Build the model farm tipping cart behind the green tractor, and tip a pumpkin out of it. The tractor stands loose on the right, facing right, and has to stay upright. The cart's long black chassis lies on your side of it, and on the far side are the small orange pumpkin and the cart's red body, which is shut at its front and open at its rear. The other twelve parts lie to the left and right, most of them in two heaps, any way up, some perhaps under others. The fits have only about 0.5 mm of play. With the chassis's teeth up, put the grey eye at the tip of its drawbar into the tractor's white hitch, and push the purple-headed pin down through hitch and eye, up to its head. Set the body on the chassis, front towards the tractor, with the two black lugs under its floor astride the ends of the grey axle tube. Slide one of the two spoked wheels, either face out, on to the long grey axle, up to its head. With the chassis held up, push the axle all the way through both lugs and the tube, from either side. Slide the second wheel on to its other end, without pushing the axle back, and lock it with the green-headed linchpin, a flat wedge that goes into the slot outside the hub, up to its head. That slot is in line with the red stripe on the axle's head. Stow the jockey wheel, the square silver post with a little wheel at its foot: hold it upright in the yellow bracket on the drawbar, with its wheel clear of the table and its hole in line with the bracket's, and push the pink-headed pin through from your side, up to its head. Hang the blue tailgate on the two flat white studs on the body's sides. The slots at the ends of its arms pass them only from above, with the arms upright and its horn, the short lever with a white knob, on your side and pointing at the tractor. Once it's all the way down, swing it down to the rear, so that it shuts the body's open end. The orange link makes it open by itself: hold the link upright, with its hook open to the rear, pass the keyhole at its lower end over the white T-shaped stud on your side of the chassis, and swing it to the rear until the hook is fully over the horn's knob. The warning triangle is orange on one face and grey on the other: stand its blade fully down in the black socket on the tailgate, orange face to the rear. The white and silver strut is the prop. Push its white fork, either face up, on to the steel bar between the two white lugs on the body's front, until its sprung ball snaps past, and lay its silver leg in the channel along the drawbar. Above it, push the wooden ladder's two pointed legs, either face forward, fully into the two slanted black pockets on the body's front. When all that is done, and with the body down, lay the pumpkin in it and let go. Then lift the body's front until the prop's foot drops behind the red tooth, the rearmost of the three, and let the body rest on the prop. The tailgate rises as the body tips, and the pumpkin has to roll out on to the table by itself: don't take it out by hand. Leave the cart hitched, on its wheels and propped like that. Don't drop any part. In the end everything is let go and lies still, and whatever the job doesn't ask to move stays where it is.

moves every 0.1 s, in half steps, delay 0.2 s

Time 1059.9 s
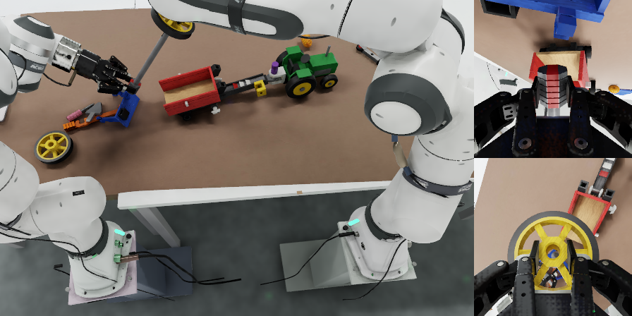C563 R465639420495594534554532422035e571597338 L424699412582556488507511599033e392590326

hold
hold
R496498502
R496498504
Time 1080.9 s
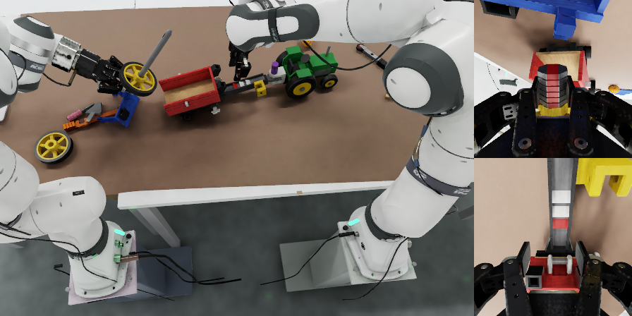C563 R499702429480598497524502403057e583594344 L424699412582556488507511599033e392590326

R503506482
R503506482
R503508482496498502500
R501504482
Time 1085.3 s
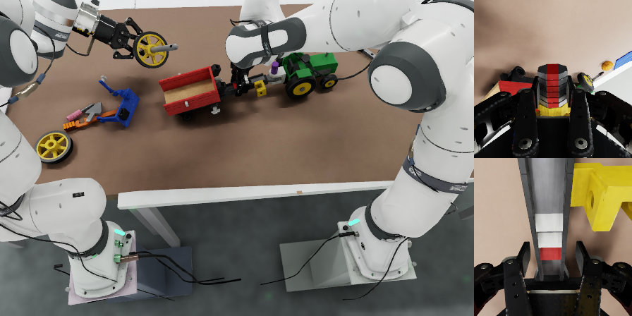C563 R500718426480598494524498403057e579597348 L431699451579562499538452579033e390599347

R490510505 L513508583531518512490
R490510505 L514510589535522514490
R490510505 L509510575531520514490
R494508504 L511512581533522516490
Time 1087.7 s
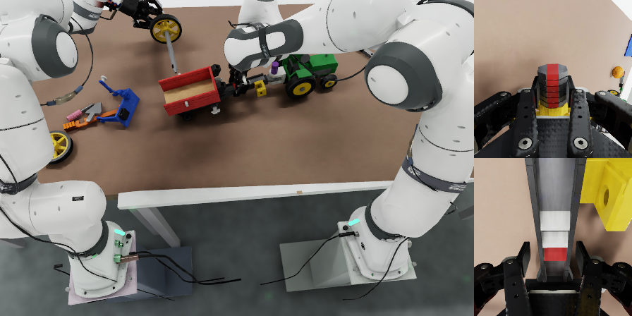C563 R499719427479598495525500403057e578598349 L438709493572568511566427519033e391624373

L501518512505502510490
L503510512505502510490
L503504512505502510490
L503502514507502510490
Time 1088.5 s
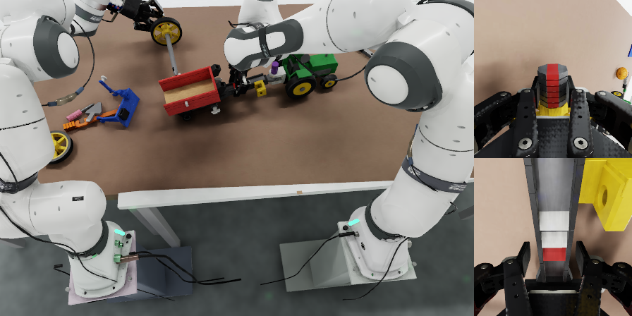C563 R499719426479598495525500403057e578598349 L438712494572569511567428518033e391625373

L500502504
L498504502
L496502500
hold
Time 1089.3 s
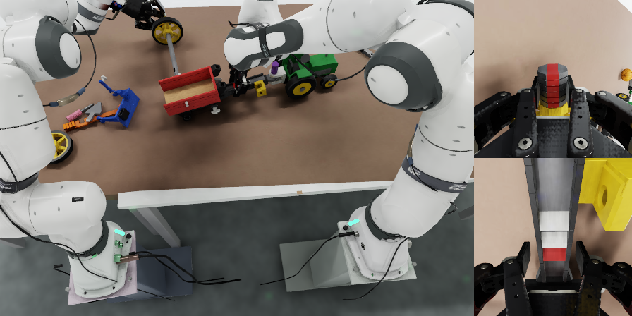C563 R499719426479598495525500403057e578598349 L438712495569571512569430516033e392625374

R502500500500500500460
R500500500500500500460
R500500500500500500460
R500500500500500500467
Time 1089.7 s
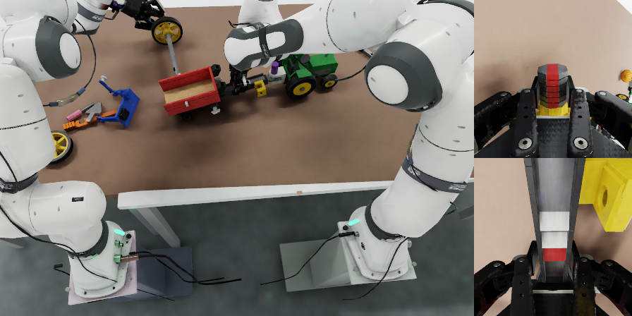C563 R499719426480598494525500403033e578598349 L438712495569571512569430517033e392625374

R500500500500500500467
R500500500500500500467
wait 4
R500498500
R500496500
R500492500500500504490
R498488500500500506490
R498482500497500510490
R498476500497500512490
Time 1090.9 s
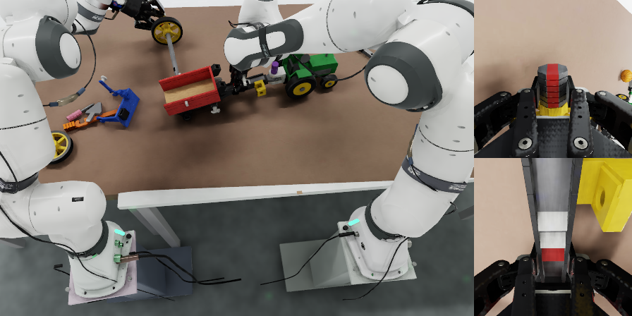C563 R499719426479598494525499403033e578598349 L438712495569571512569430517033e392625374

R498468500497498514490
R498462500499498516490
R498458498501498516490
R498454498501498516490
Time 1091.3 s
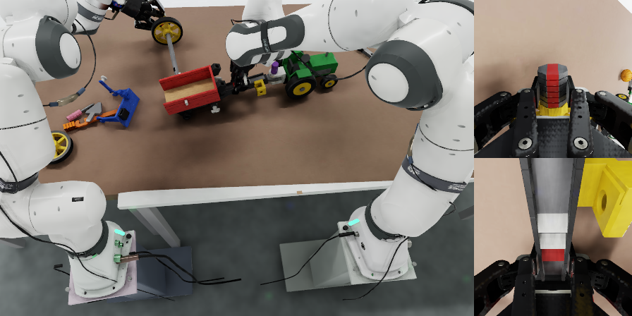C563 R499719426475596492524498403033e579598350 L438712495569571512569430517033e392625374

R498452498503498512490
R498452498503498512490
R498454496503498508490
R498458496503498508490
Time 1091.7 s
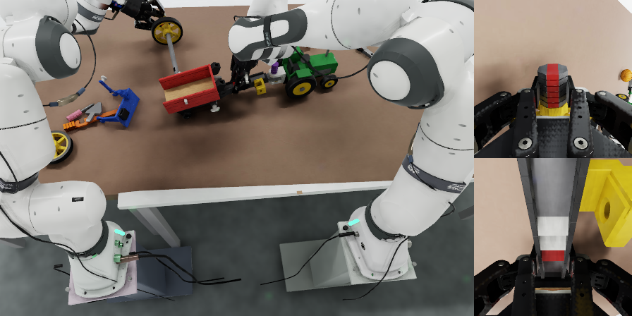C563 R499718427470595490524497403033e579597350 L438712495569571512569430517033e392625374

R498458496506498506490
R498458496506498506490
R498458496506498506490
R500458496506498506490
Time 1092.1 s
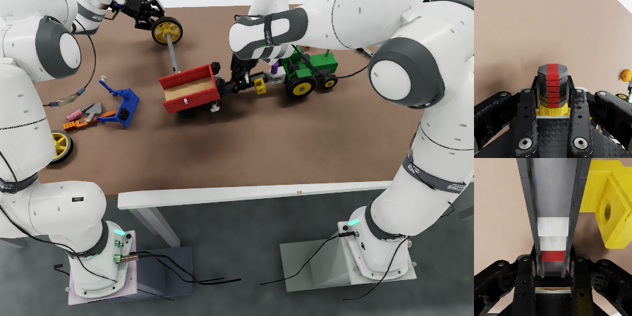C563 R498717427469595490524497403033e580597350 L438712495569571512569430517033e392625374

R500464498504500504490
R500476498
R502490498
R502504498
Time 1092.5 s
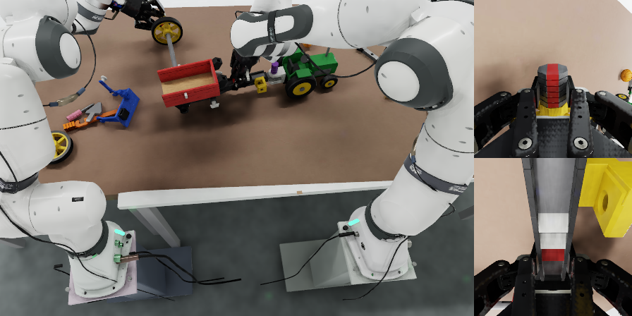C563 R498713426467594491525500403033e582596348 L438712495569571512569430517033e392625374

R500510498
R500512500
R500512500
R500510500
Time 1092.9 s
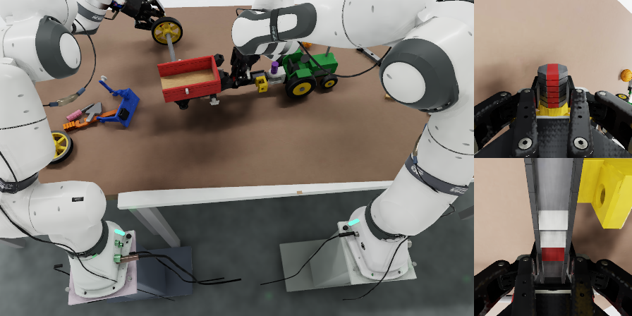C563 R498711426466594492525501403033e583595347 L438712495569571512569430517033e392625374

R500510502
R498508502
R498508502
R498508502
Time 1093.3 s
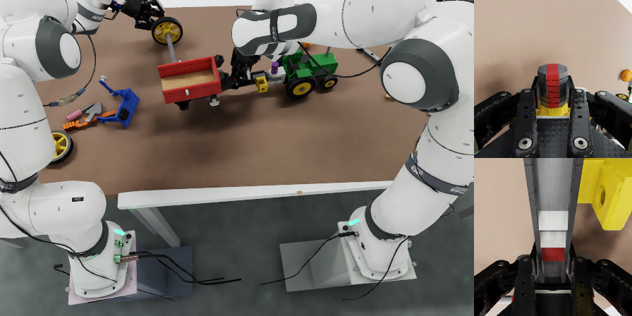C563 R499711426467594491525500403033e583595347 L438712495569571512569430517033e392625374

R498506502
R498504504
R498502504
R498500504
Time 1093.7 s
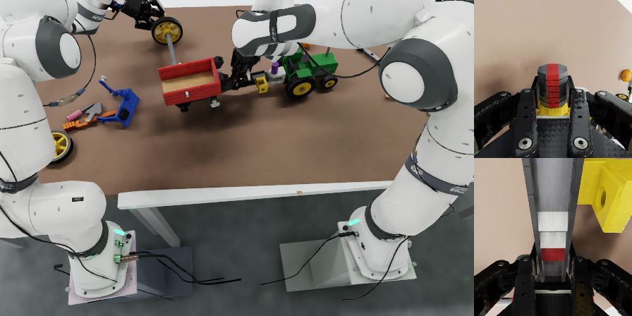C563 R499712426467594491525500403033e582595347 L438712495569571512569430517033e392625374

R498500504
R498498504
R498498504
R498498504
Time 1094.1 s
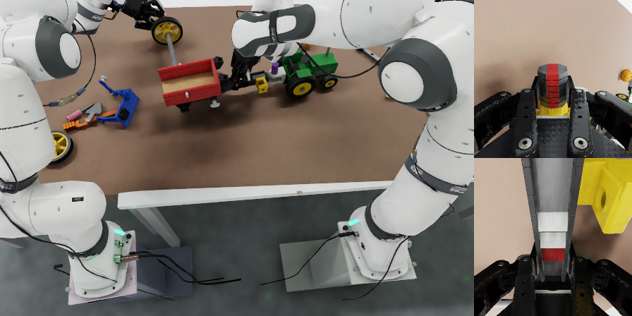C563 R499712426467594491525499403033e582595347 L438712495569571512569430517033e392625374

R498498504
R498498502
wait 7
L502502500
L502504500502502498490
L502506500
L504508500
L504510502
L504512502504504496490
L504512502504504496490
L504512502
L504512502
L504512502
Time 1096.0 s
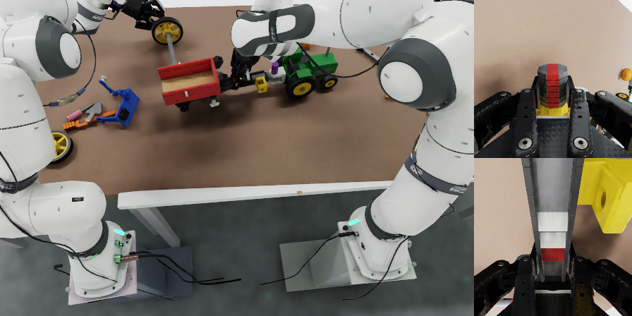C563 R498712426467594491524500403033e582595348 L438712494569571512569430516033e392625374

L502510502
L502506504
L502502506
L502496506
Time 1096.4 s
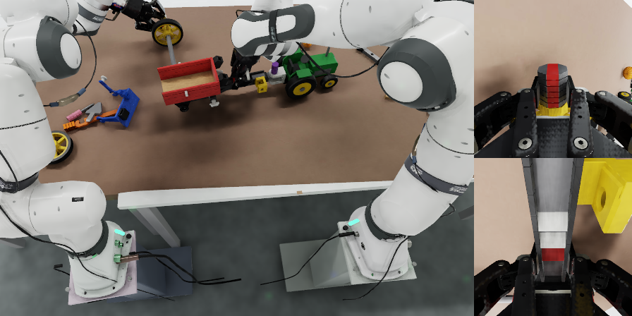C563 R498712426467594491524499403033e582595348 L438714494569571511570430514033e392625374

L501492508
L502494506
L502496506
L502498504
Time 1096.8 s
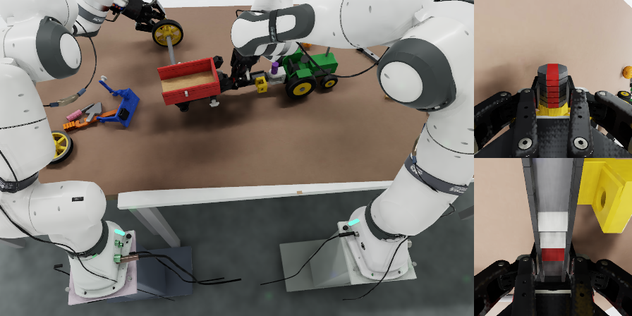C563 R498712426467594491524499403033e582595348 L439714494570570511569429514033e392626374

L502500504
hold
hold
hold
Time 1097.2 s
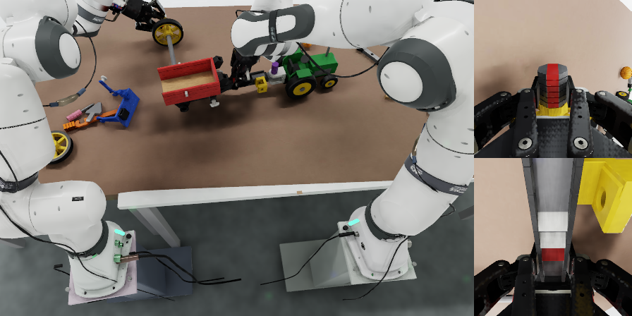C563 R498712426467594491525499403033e582595348 L439713494571570512568428514033e392626374

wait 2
L500498500
L500498498500498502490
L498496498
L498496494
L501496488
L501496484
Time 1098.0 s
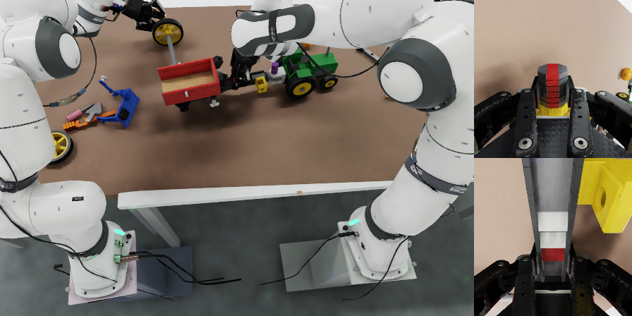C563 R498712426467594491525500403033e582595348 L438714495570570513568428514033e392626374

L503496480
L504496476
L502496472
L502496468
L500494466
L500492462
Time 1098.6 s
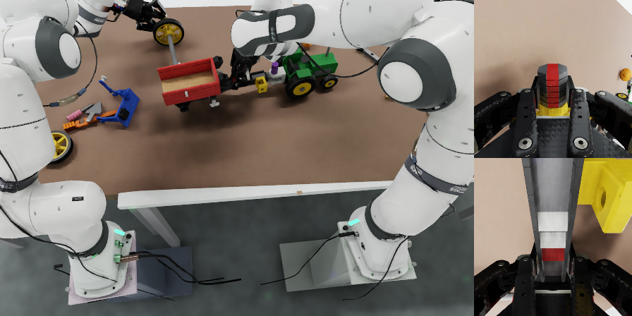C563 R498712426467594491525500403033e582595348 L439714495571569513568428514033e392625374

L501490460
L499490460
L499490460
L498490462
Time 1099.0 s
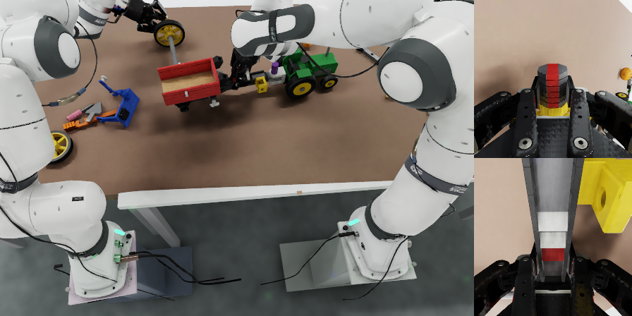C563 R498712426467594491525500403033e582595348 L440714494571569513568428514033e392625374

L498490466
L496490468
L496492472
L496492474
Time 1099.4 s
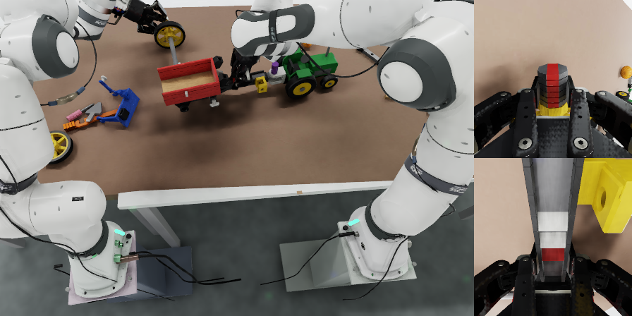C563 R498712426467594491525500403033e582595348 L440714492571569513568428514033e392623373

L496492474
L496490474
L496492474
L495496478
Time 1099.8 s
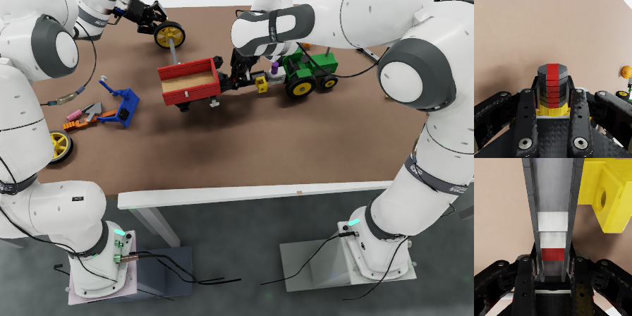C563 R498712426467594491525500403033e582595348 L440714492571570513568428514033e392622372

L499502480
L501506484494502500490
R500500504 L505508488494502500490
R500498506 L507508492
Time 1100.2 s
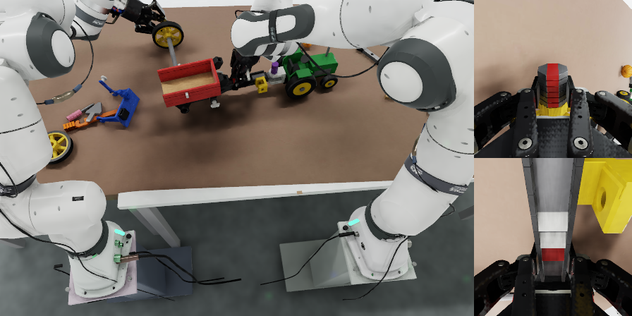C563 R498712426467594490527499404033e582595348 L439712490569570514569429514033e392619370

R500498506 L506504494
R500498506 L506502496
R499496508 L506502496
R499496508 L506502498
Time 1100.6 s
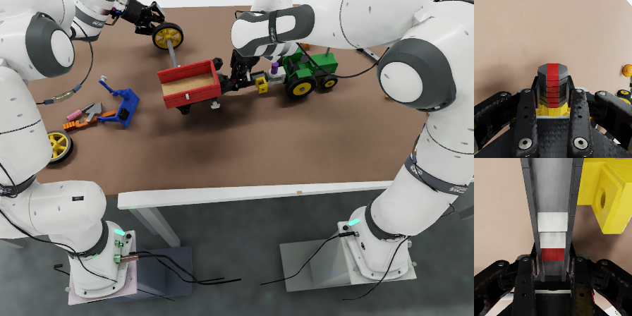C563 R499713425468594490527499404033e582595347 L439713489570571514569429515033e392619370

R499496508 L506502500
R497494510 L506502502
R497494510 L506500504
R497494510 L506500504
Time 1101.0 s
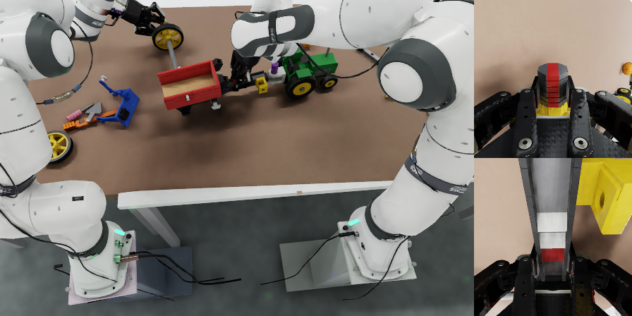C563 R499713425468594490527499404033e582595347 L439713488570570512569429515033e392619370

R497494510 L504500504
R497494512 L504500506
R497494512 L502500506
R497494512 L500502506
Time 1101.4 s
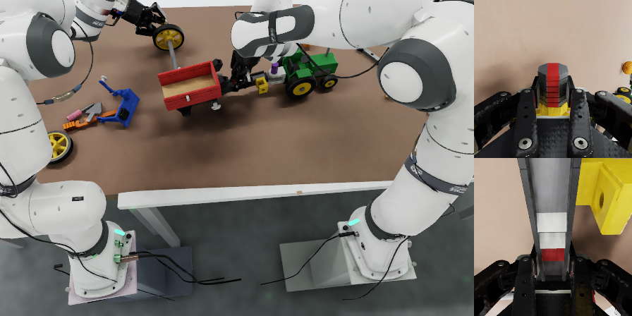C563 R499713425468594490527499404033e582595347 L440713488570570512569429514033e392619370

R497494512 L500502506
R497494512 L498502506
R497494512 L498504506
R497494512 L498504504
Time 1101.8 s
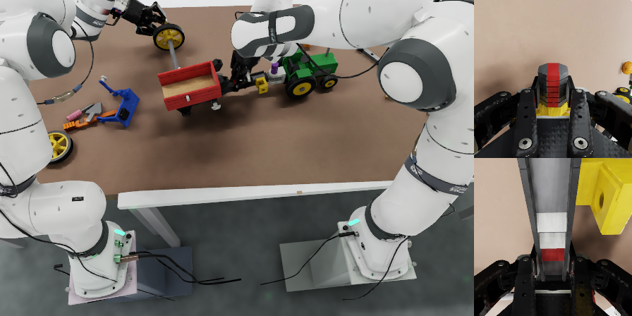C563 R499713425468594490527499404033e582595347 L440712488570570512569429515033e392619370

R497494512 L496504504
R497494510 L496502504
R497494510 L496502504
R497494510 L496504502
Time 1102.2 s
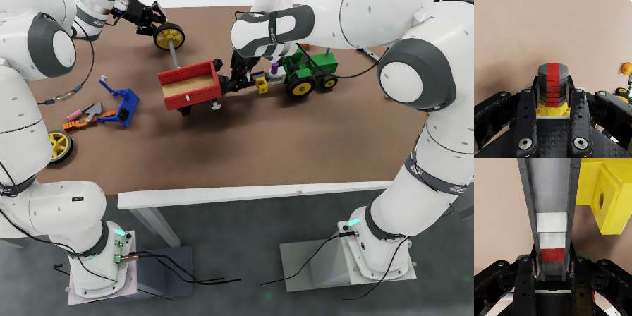C563 R499713425468594490526499404033e582595347 L440713489570570512568429516033e392620370

R497494508 L496504498
R497494508 L498506498
R497494508 L498506496
R497494508 L498504498
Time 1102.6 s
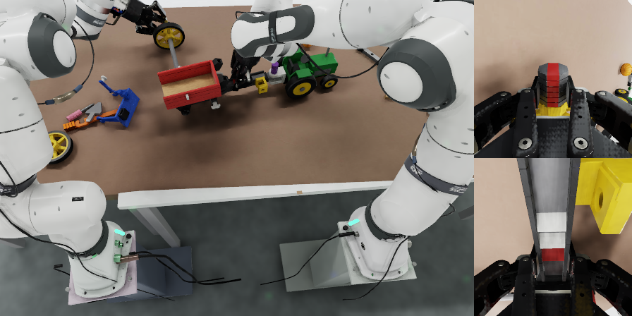C563 R499713425468594491525499403033e582595347 L440712489570570512568429516033e392620370

R497494508 L498504498
R497494508 L498504498
R497494508 L498504498
R497494508 L498504498
R497494508
R497494508
R497494508
R497494508
R497494508
R497494508 L500500500
R498494506 L500500500
R500494506 L498500504
R500496506 L497498508
R500496506 L495498512
R500496506 L495498516
R500496506 L495498520
R500496506 L494498524
R500496504 L492496526498500498490
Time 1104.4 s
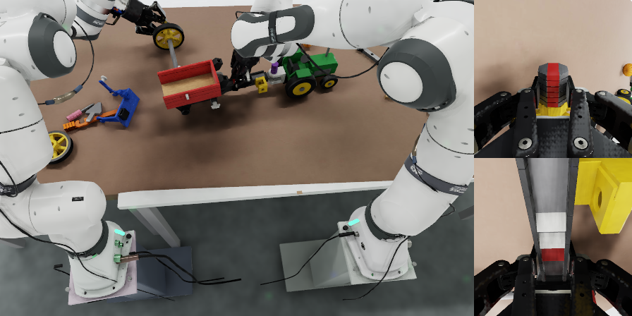C563 R498713426467594491525499403033e582595347 L440713489569571512569430516033e392620371

L492496528
L492494526
R503506486498494500490 L488492531498496496490
R504514476496492498490 L484494529496496494490
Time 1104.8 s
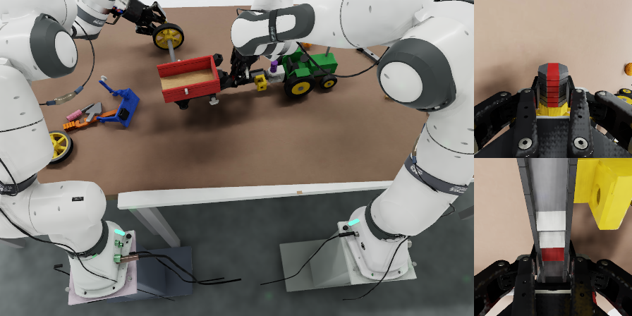C563 R498711428466594494522501402033e582595347 L439714490569571511570430514033e392622372

R504516474496492498490 L480496529496494494490
R506516476496492498490 L478498527496494494490
R504514476496494498490 L476498527496494494490
R503514480 L478498525498494494490
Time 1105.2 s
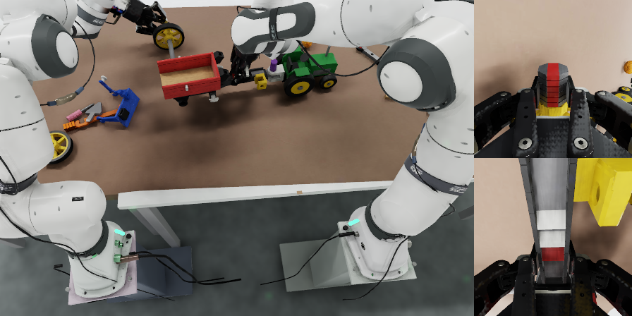C563 R498710429466594494523502403033e582595348 L440714490570571509569429514033e392623372

R503510484 L482498525498494494490
R503508488 L484498525498492496490
R501506492 L486498525498492496490
R500504494 L486498525498494496490
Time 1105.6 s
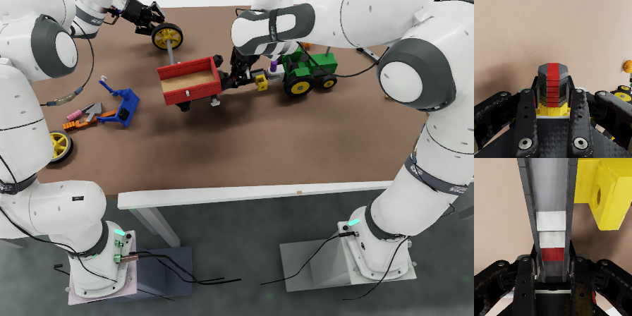C563 R498712427467594492526501403033e582595348 L439714490571570509569429515033e391624373

L486498523498494496490
L489498521500494496490
L493498516
L501496508
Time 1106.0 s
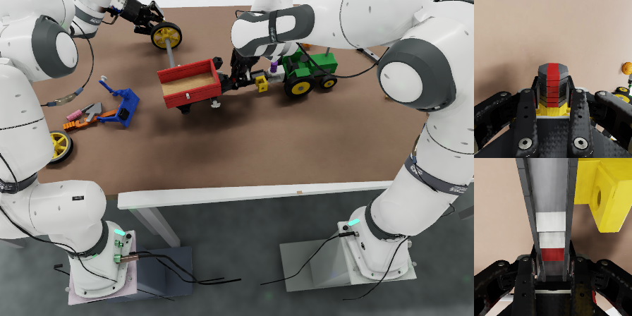C563 R498712426467594491526500403033e582595347 L437714491571570509568428516033e391625373

L506496502
L506496500
L506496498
L506496498
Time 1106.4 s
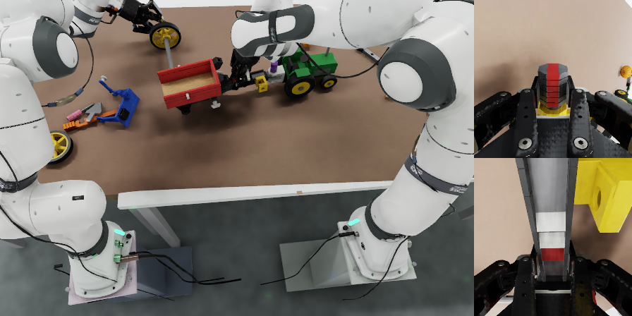C563 R498712426467594491526500403033e582595347 L436714493572569510567428517033e390626374

L506496498
L504496498
L504496498
L502496498
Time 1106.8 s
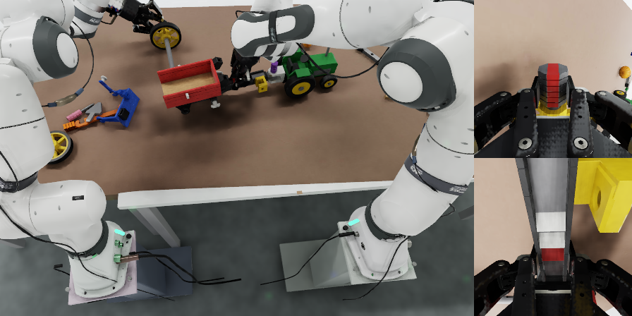C563 R498712426467594491525500403033e582595347 L436714493572569510567427517033e390626374

L500496496
L498496496
L498496496
L498496496
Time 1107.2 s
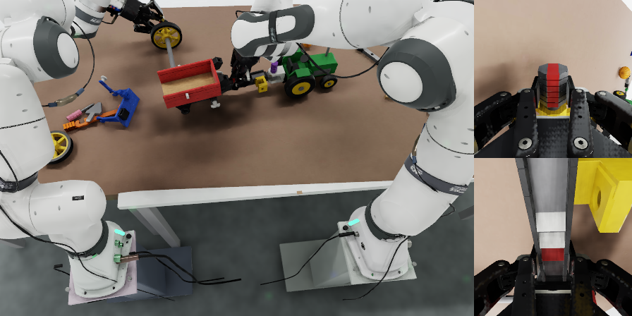C563 R498712426467594491525500403033e582595347 L437714493572569511567427517033e390626374

L498496496
L496496496
L496494496
L494494494502498502490
L494492494
L495492492502496504490
L497492490
L497492488502498502490
L499494486
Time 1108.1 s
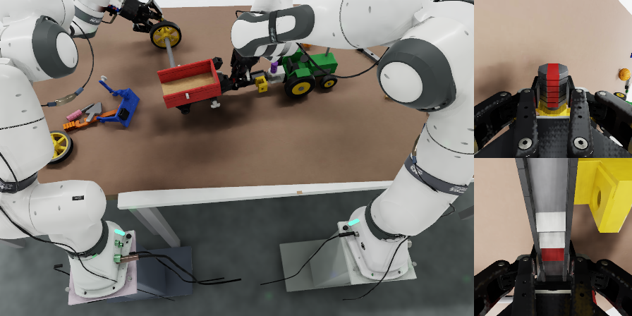C563 R498712426467594491525500403033e582595347 L436713494571569513567428518033e391624373

L501496484
L501498482
L503500482
L503500480
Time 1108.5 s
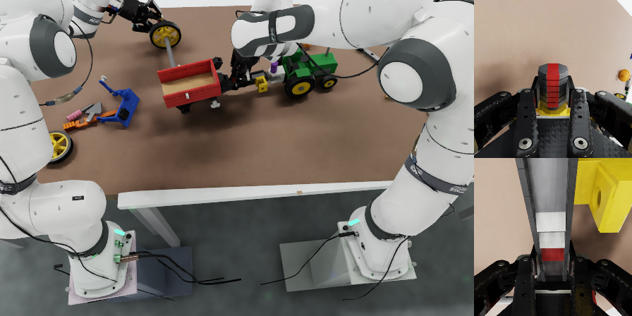C563 R498712426467594491525500403033e582595347 L436713493571569513567428518033e391623372

L503498480
L505498480
L505498480
L505496480
